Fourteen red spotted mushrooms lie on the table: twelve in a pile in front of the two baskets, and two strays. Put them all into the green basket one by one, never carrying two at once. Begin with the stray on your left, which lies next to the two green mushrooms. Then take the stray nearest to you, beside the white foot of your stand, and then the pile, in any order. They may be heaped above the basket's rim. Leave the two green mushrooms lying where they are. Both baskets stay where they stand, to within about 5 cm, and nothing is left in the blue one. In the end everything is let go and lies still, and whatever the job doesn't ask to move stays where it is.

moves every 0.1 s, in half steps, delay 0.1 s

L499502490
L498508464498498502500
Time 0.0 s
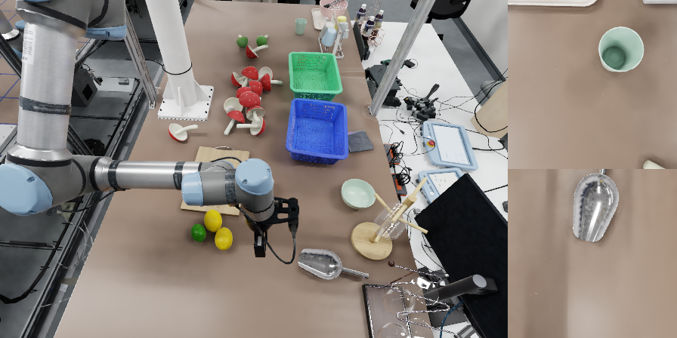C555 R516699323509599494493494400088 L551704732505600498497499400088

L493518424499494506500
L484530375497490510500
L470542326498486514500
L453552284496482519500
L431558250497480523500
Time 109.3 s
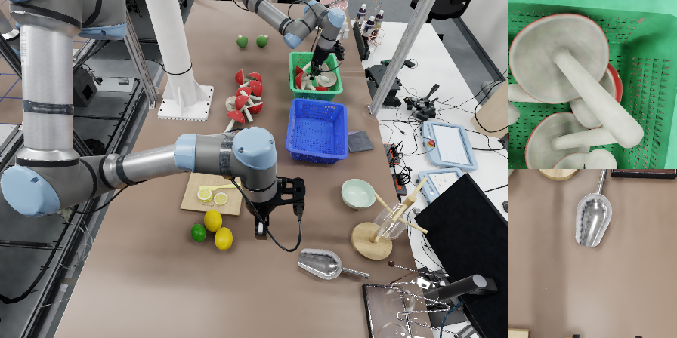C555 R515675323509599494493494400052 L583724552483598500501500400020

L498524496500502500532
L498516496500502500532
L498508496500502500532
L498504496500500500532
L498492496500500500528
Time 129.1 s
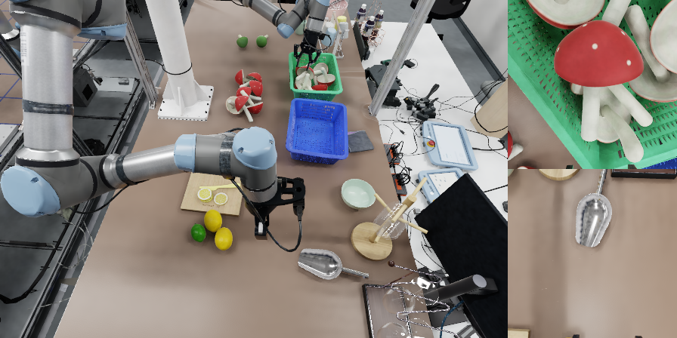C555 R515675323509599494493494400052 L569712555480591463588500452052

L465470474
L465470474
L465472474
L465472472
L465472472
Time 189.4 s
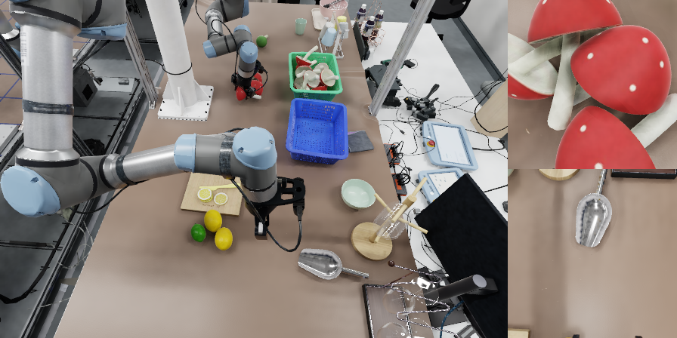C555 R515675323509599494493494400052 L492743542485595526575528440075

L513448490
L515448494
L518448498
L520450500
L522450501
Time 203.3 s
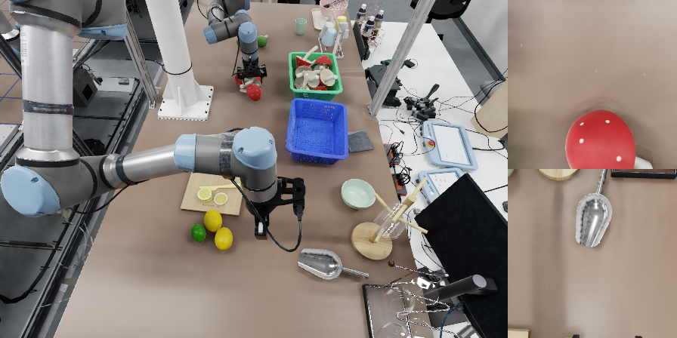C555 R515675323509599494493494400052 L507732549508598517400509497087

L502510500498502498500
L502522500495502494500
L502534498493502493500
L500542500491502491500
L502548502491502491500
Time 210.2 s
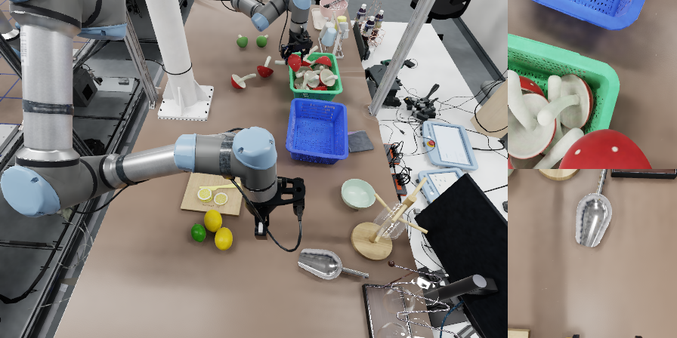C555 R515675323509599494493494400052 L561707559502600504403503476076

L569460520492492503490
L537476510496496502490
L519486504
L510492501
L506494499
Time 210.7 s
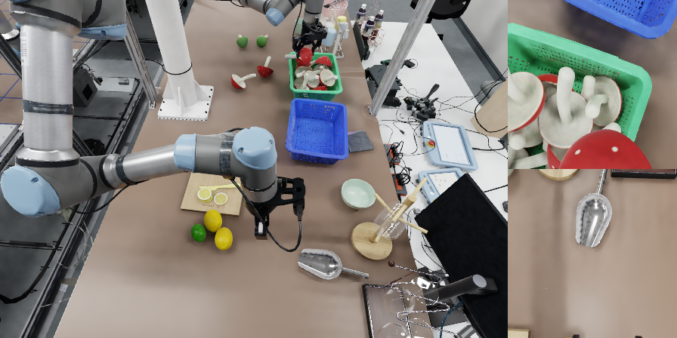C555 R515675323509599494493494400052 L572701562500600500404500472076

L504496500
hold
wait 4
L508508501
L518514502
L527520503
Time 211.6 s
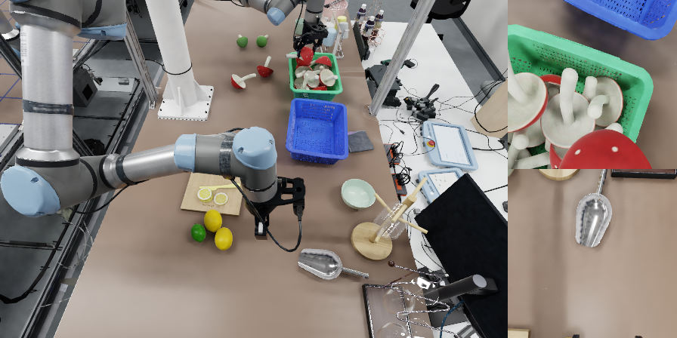C555 R515675323509599494493494400052 L573701562499600500404499472076

L527518503
L529520505
L531522505
L533526504
L529522503
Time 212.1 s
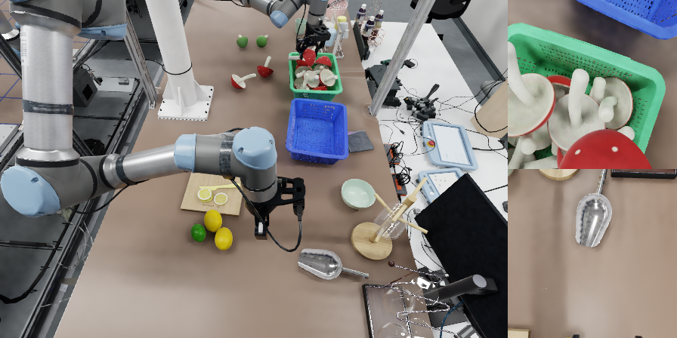C555 R515675323509599494493494400052 L577704563499600500404500472075

L527526503
L525530503
L525534503
L521528504
L516532502
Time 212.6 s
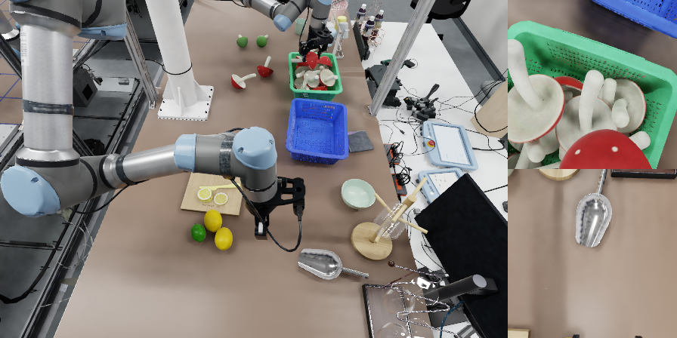C555 R515675323509599494493494400052 L581708563499600500404500472075

L512536501
L510542501
L506536499
L502536498
L500534498
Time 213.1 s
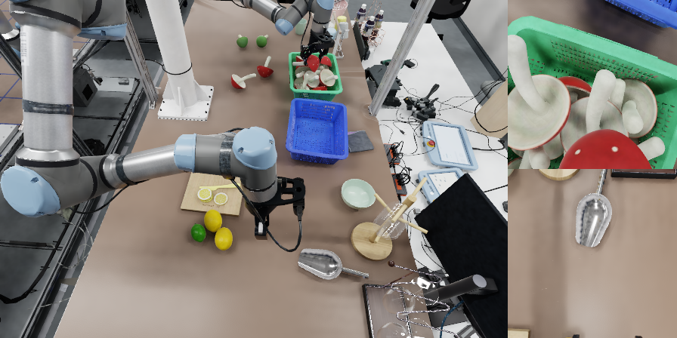C555 R515675323509599494493494400052 L583713564500600500404500472075

L498532498
L498530500
L498522500500500500514
L498516502500500500512
L498510502500500500512
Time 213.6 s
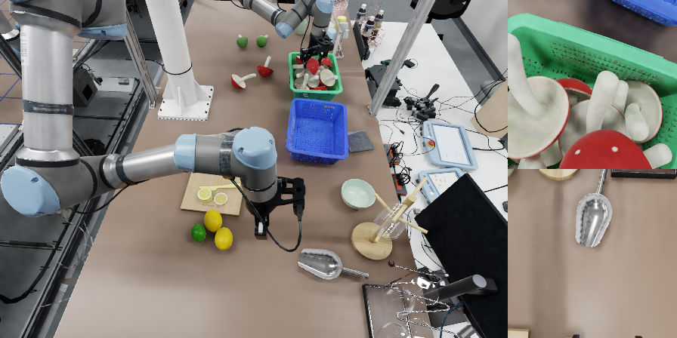C555 R515675323509599494493494400052 L583716563500600500404500472075

L496508502500500500512
L496498502500500500512
L496488502
L494474503
L493462505
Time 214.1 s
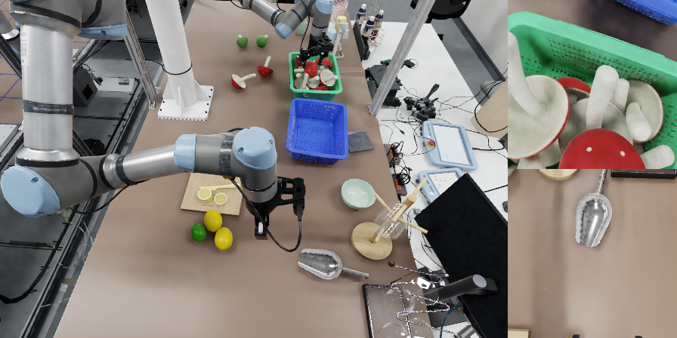C555 R515675323509599494493494400052 L583717564500600500404500472087

L493456507
L493452511
L489454513
L484456518
L480458520
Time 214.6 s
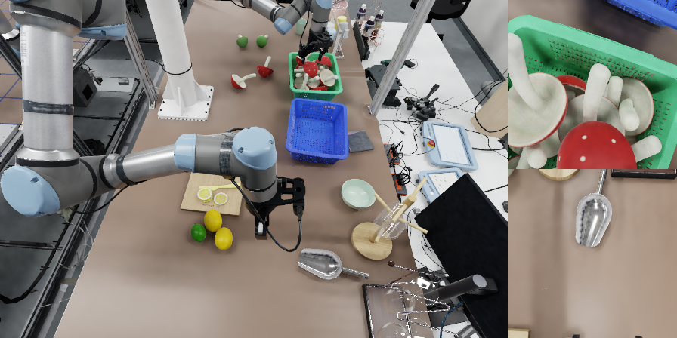C555 R515675323509599494493494400052 L581711564500600500404500472087

L478460523
L477462525
L475464527
L473464527
L473466527
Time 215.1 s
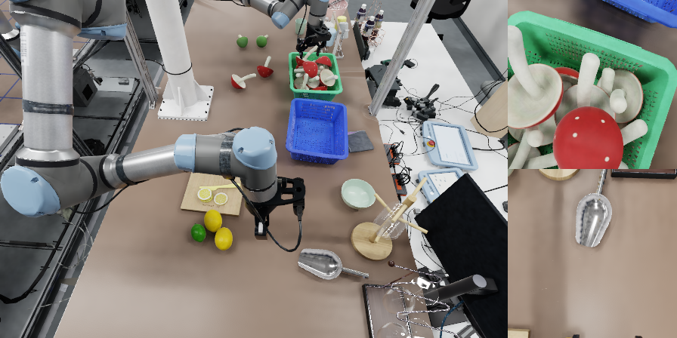C555 R515675323509599494493494400052 L578706568500600500404500472087

L471466528
L471468528
L471468529
L471468529
L471468529
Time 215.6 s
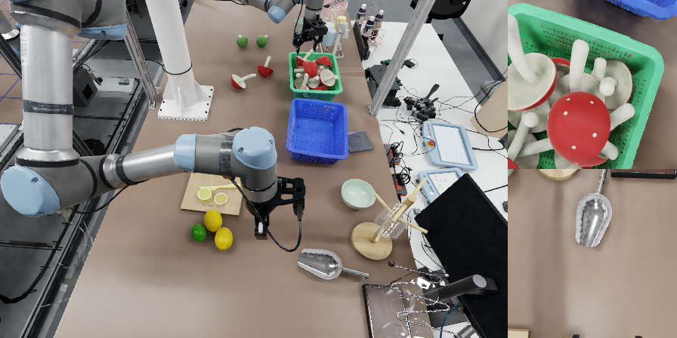C555 R515675323509599494493494400052 L573701571500600500404500472087

L471468529
L469468530
L476476523
L484482516
L491488509
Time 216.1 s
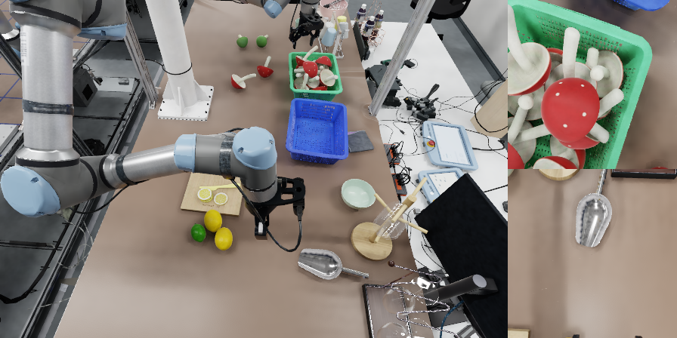C555 R515675323509599494493494400052 L569697576500600500404500472087

L496492504
L500494502
L500496502
hold
hold
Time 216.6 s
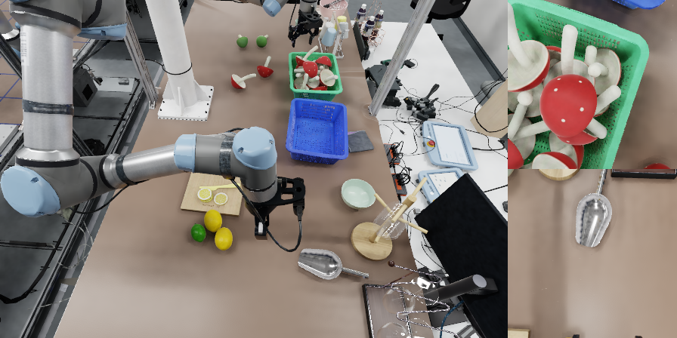C555 R515675323509599494493494400052 L568696576500600500404500472087

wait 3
L491516509500504500500
L466554534500518500500
L426604571502536500500
L378648611502558500500
L336674646502574500500
L359640621500562500500
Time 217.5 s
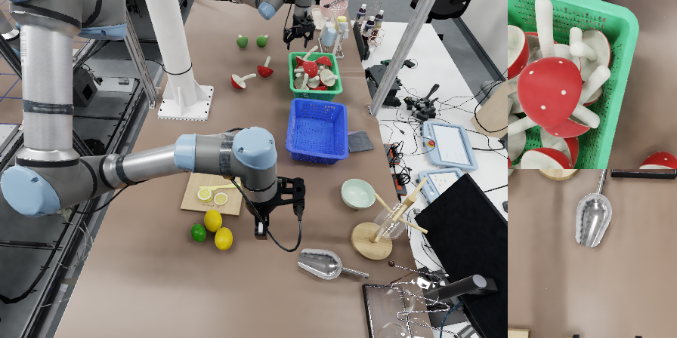C555 R515675323509599494493494400052 L561706584500600501401500484087

L340632633500568500500
L336612634498568500500
L336594632498566500500
L362570611498556500500
L402544576500540500500
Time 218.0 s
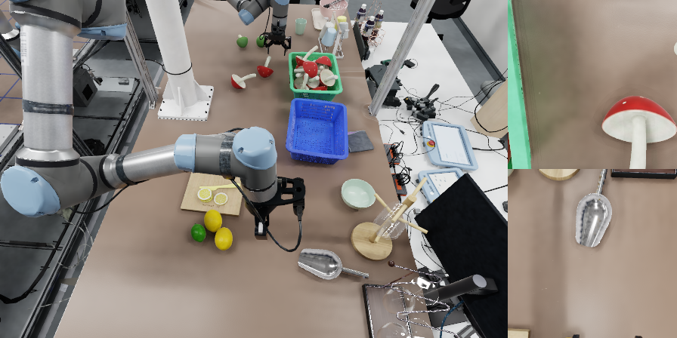C555 R515675323509599494493494400052 L538726605500600500402500520087

L439524545500524500500
L466512522500514500500
L483506510500506500500
L492502503
L496502498
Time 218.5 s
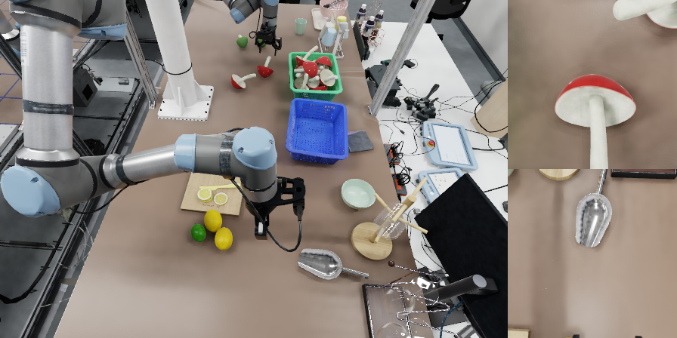C555 R515675323509599494493494400052 L528730612500600500405500532087

L498500498
hold
hold
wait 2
L502512498500500500464
L504524498500498500464
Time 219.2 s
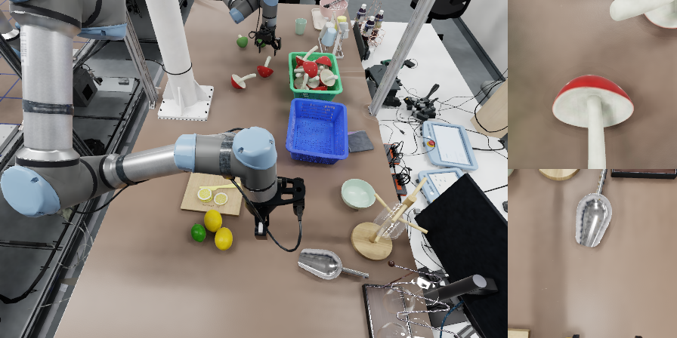C555 R515675323509599494493494400052 L528730612500600500406500533087

L504524498500498500464
L502532500
L502536500500498500474
L500542500500500500489
L500546500
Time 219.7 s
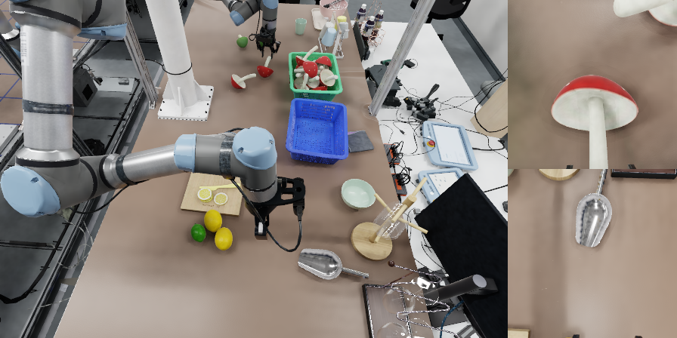C555 R515675323509599494493494400052 L528734612500600500405500532051

L500550500
L500550500
L502544500
L502540500
L502536500
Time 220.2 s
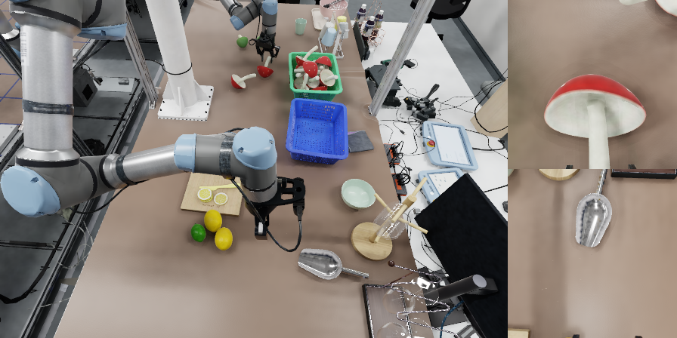C555 R515675323509599494493494400052 L528741612500600500405500533052

L500528500500498500460
L500520500500498500460
L500514500500498500460
L500508502
L500506502500500500460
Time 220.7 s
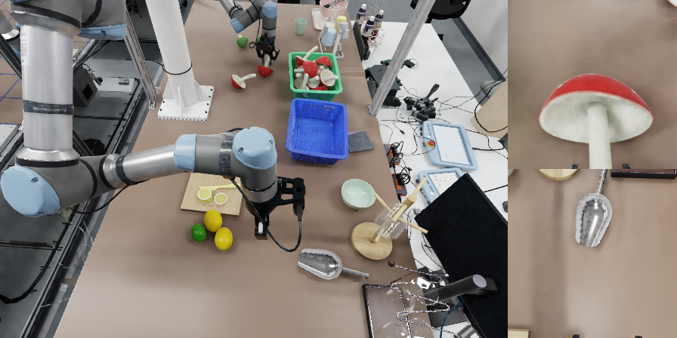C555 R515675323509599494493494400052 L528745612500600500405500532035

L500504502500500500472
L500496502500500500481
L500490502500500500481
L502476502500500500481
L502466502
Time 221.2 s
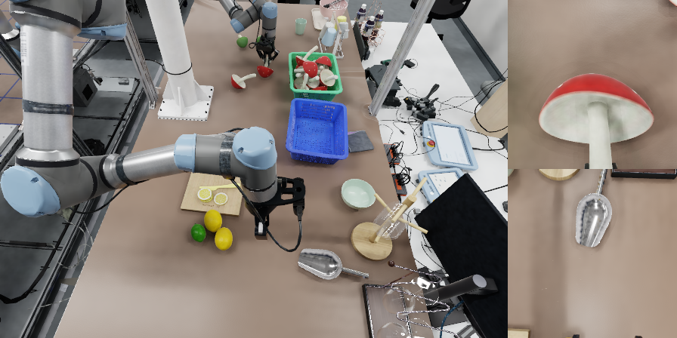C555 R515675323509599494493494400052 L528745612500600500405500532019

L504456500
L504452500
L504450500
L506448499
L506448499
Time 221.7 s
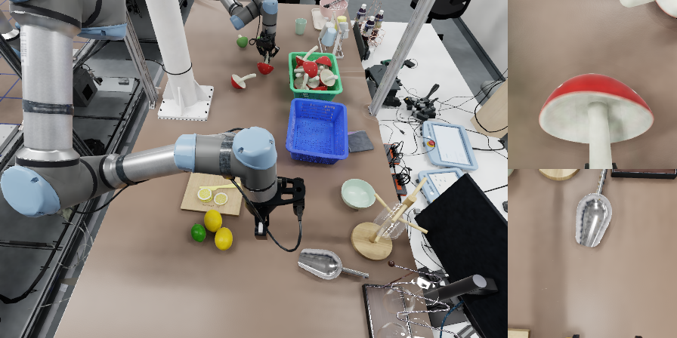C555 R515675323509599494493494400052 L528739612500600500405500532019

L508448499
L510448499
L512448497
L514448496
L516448496
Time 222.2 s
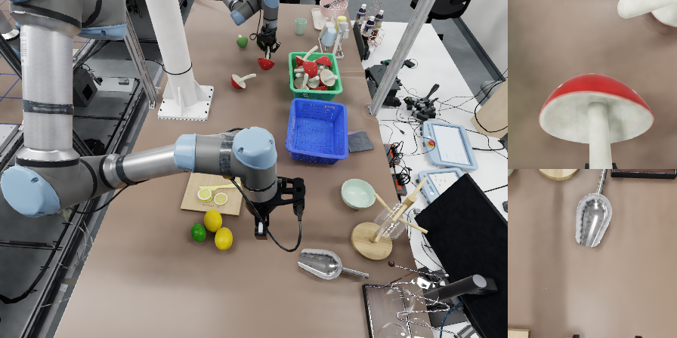C555 R515675323509599494493494400052 L529732612500600500405500532019

L518450496
L520450496
L521450494
L521452494
L525452493
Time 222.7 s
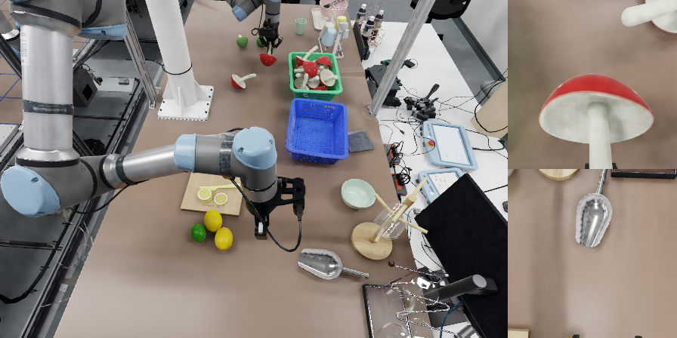C555 R515675323509599494493494400052 L532725611500600500405500532019

L525454493
L527454493
L527456493
L527460493
L525464493
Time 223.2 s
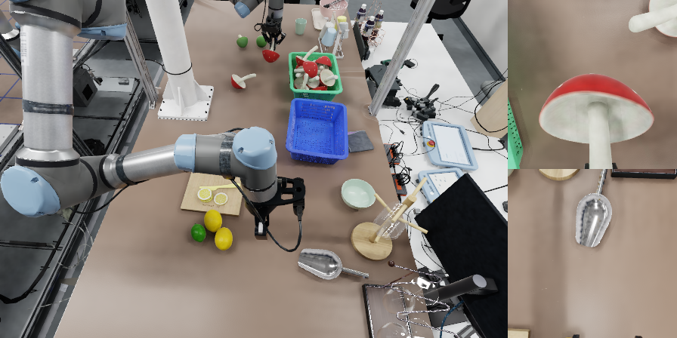C555 R515675323509599494493494400052 L535719610500600500405500532019

L519472494
L512480497
L508488497
L504492500
L502494500
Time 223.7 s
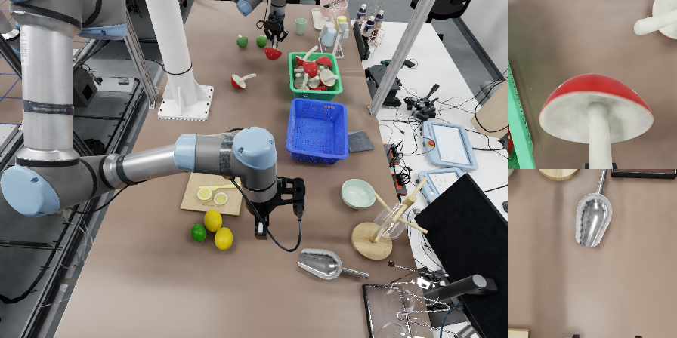C555 R515675323509599494493494400052 L538715609500600500405500532019

L502496500
L502496500
hold
hold
hold
hold
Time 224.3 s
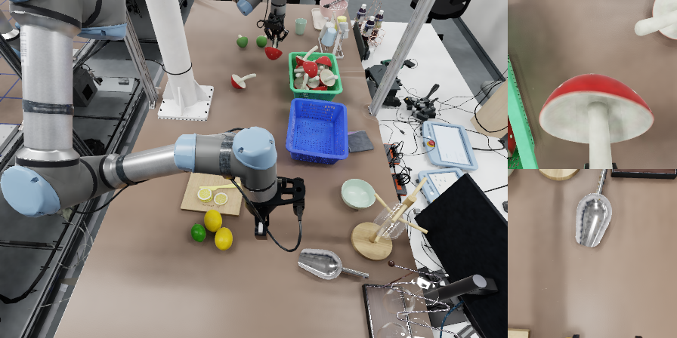C555 R515675323509599494493494400052 L538715609500600500405500532019

hold
L512500497500490504490
L547498489502466514490
L594484477501432524490
L643460463500398536490
L678428451499374542490
L685402444497370545490
L659402451496388537490
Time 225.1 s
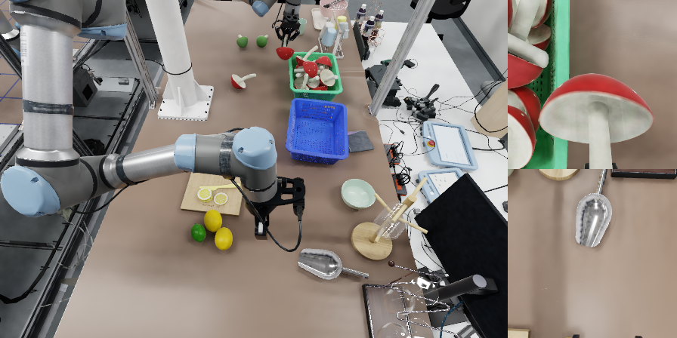C555 R515675323509599494493494400052 L553711605487599498401487496019

L613422465497422527490
L570448478498452516490
L537472488499474508490
L517486494500488504490
L508494499500494502490
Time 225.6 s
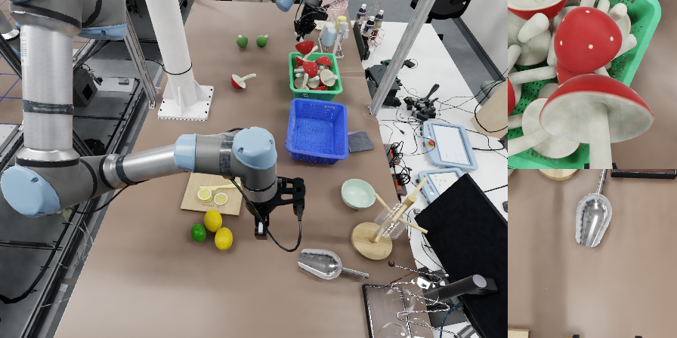C555 R515675323509599494493494400052 L569700600477597489412474459019

L504498500
hold
hold
hold
hold
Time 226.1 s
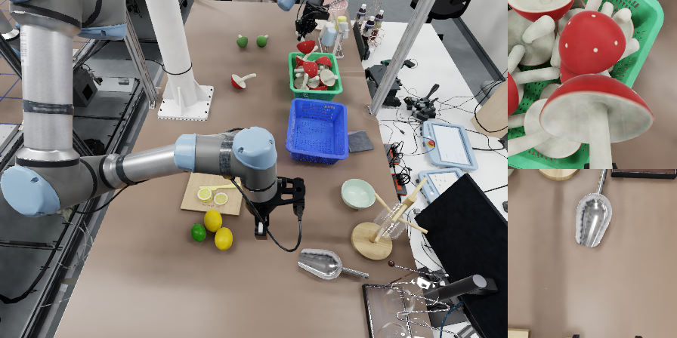C555 R515675323509599494493494400052 L570700600476597489414474457019

hold
L510502499500504500490
L522502495500508500490
L533504492500510500490
L541502491500512500490
L545504491500514500490
L547506491500514500490
L549506490500514500490
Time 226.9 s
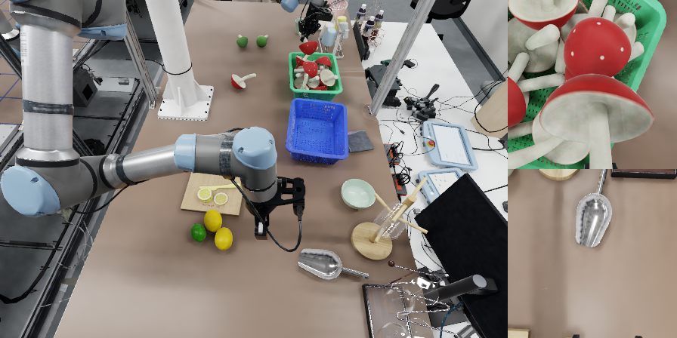C555 R515675323509599494493494400052 L574701599476596490412474461019

L549508490500514500490
L547510489500514500490
L547514489500514500490
L545516489500514500490
L545518491500514498490
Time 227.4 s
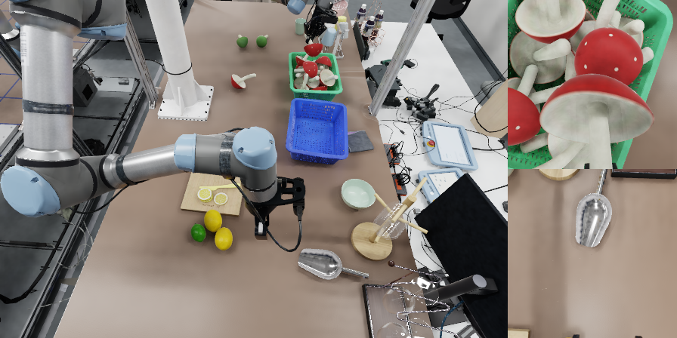C555 R515675323509599494493494400052 L581702597475596492409474468019

L541524491500514498490
L537528492500512498490
L535532492500510500490
L531534492500510500490
L525540491500508500490
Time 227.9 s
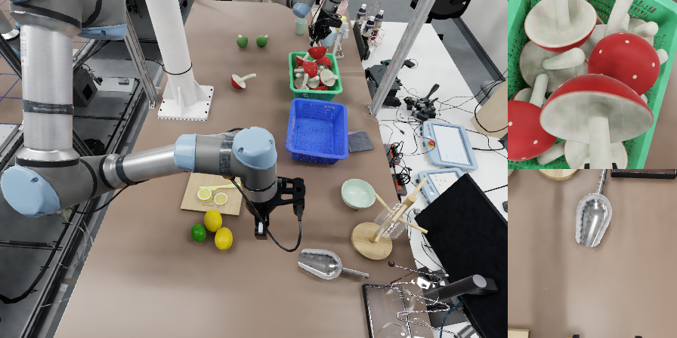C555 R515675323509599494493494400052 L588706596475597493407474473019

L521544492
L517546492
L513548492
L509546495
L506544495
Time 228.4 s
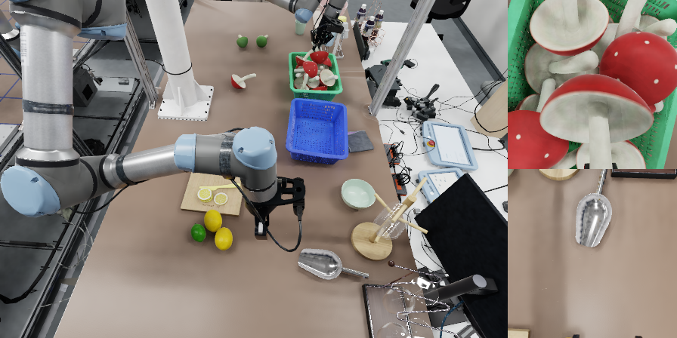C555 R515675323509599494493494400052 L591712596475597494406474476019

L504540496
L502538496
L500534496
L500532496
L498522496500500500533
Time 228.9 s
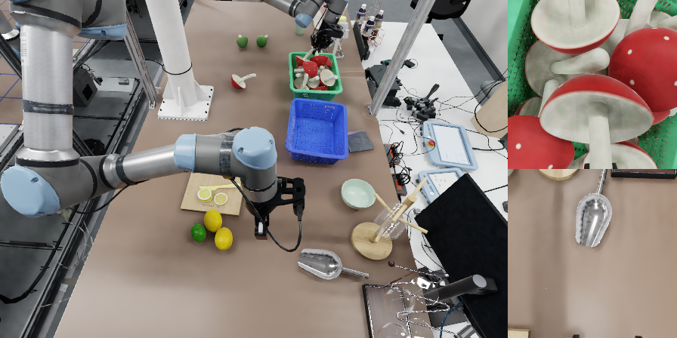C555 R515675323509599494493494400052 L592718595475597494406474476019

L498514496500500500533
L498508498500500500533
L498504498500500502533
L500494498500500502528
L500484500500500502513
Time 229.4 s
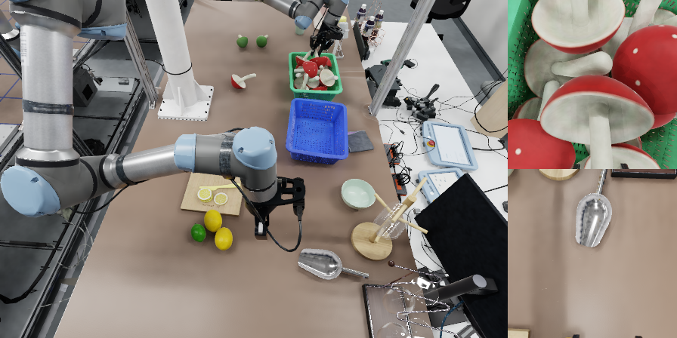C555 R515675323509599494493494400052 L592719595475597494406474476045

L500472498
L502460500
L502452500
L502456500
L498456498
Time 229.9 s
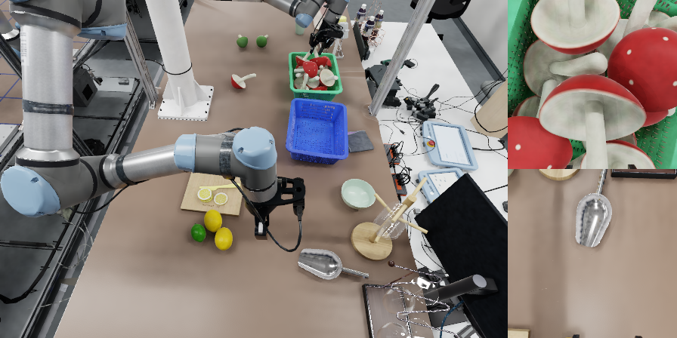C555 R515675323509599494493494400052 L592716595474596494407473476052

L494454497
L492452497
L492458497
L486460498
L482462498
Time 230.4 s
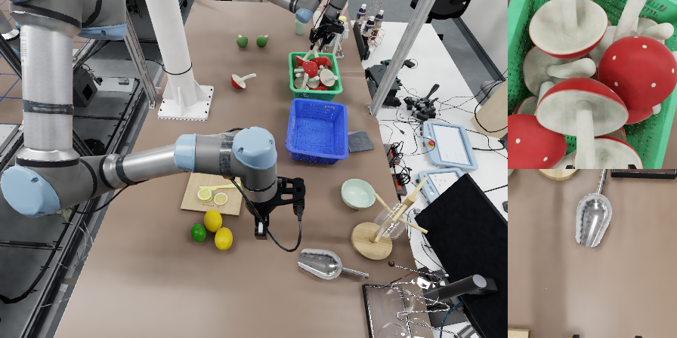C555 R515675323509599494493494400052 L591710594474596494407474476052

L476462499
L480468498
L476468499
L474468499
L470468497
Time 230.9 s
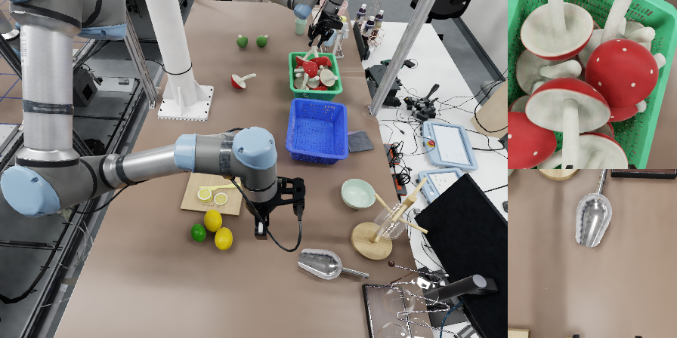C555 R515675323509599494493494400052 L587705594474596494407474476052

L474472499
L471472497
L470472497
L465472496
L469476495
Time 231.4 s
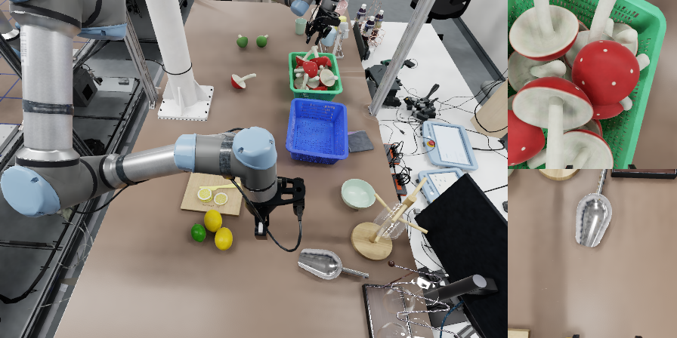C555 R515675323509599494493494400052 L583701593474596494407474476052

L475484497
L484490498
L490496499
L494498501
hold
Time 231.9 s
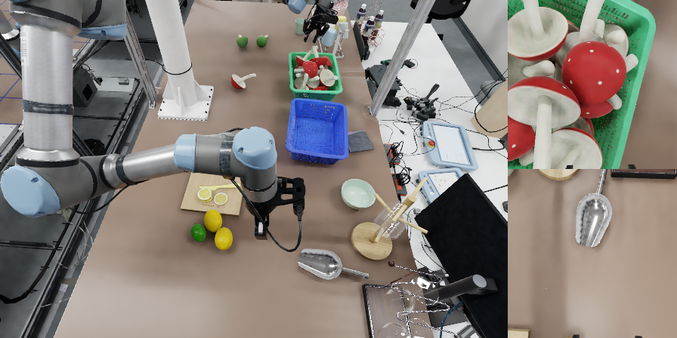C555 R515675323509599494493494400052 L580698592474596494407474476052

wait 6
L500502500
L496506498502498500500
L487512495504494500500
L477520493506490499500
L467530490510484499500
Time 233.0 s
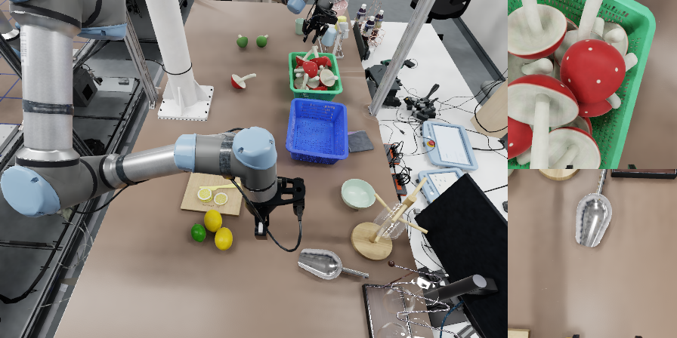C555 R515675323509599494493494400052 L579699592474597494407474475052

L456538487512480499500
L446546484514476496500
L435552481516472496500
L427558480518466496500
L419560477519462494500
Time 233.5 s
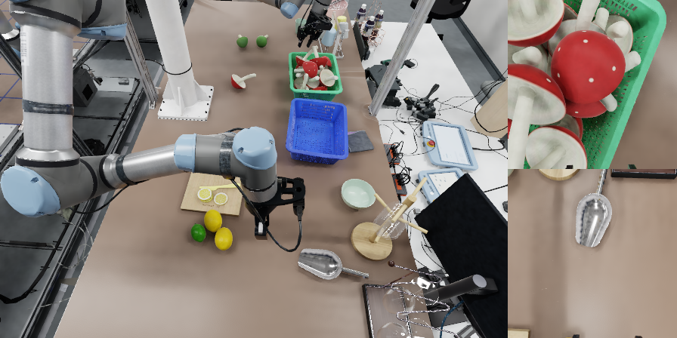C555 R515675323509599494493494400052 L572705590476597498410477463052

L411564476521458494500
L404564475521456492500
L399564475521454490500
L394564474519450488500
L390562474518448486500
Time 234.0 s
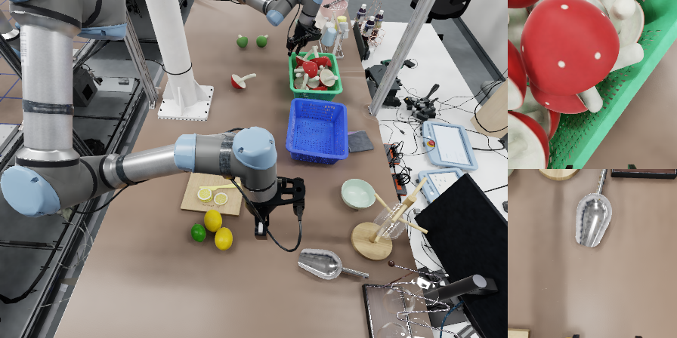C555 R515675323509599494493494400052 L559714587479598504419485443052

L386558473517446486500
L382554473514444484500
L380550474512444484500
L380544474510442483500
L380540474508442483500
